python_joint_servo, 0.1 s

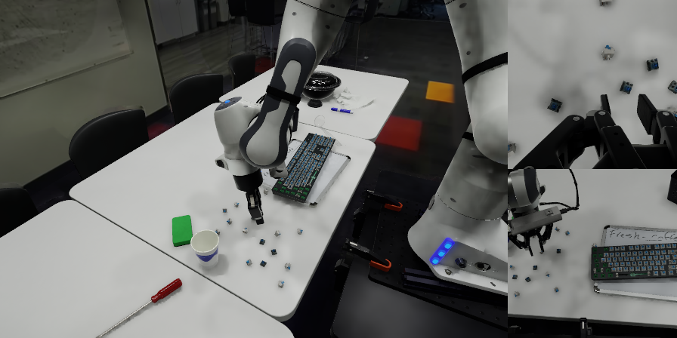R joints -10 33 15 -132 -16 150 -15, 437 68 82, -25 0 -97, -51 85 14, 34. Camera 154 567 689, 41 -68 -60, -87 -50 -2
arm.servo_j([-0.179, 0.584, 0.263, -2.307, -0.276, 2.614, -0.261])
arm.gripper.move(0.034)

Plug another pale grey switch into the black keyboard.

arm.servo_j([-0.089, 0.535, 0.254, -2.408, -0.362, 2.755, -0.233])
